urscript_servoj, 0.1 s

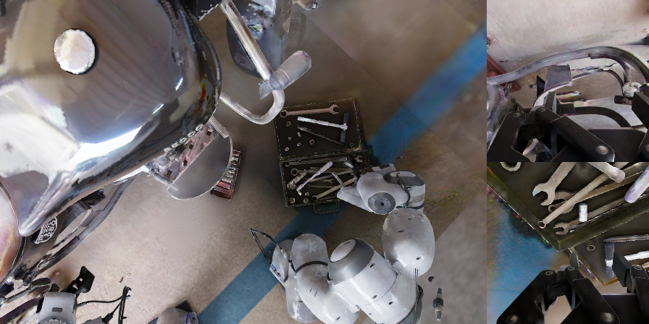R joints -126 4 49 -142 -140 197 118, 203 -645 109, 32 -31 -90, 80 60 8, 46. L joints 4 -62 8 -160 3 126 6, 348 323 367, 47 1 -88, -2 100 0, 88. Camera 314 -201 1399, 8 -6 -100, -50 -87 1
servoj([-2.2071, 0.0775, 0.8479, -2.4711, -2.4436, 3.4417, 2.0624]) # right
rq_move(122) # right
servoj([0.0757, -1.0892, 0.1326, -2.7931, 0.0533, 2.1942, 0.1047]) # left
rq_move(1) # left

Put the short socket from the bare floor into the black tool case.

servoj([-2.2114, 0.0369, 0.8474, -2.4887, -2.4437, 3.4716, 2.0696]) # right
rq_move(120) # right
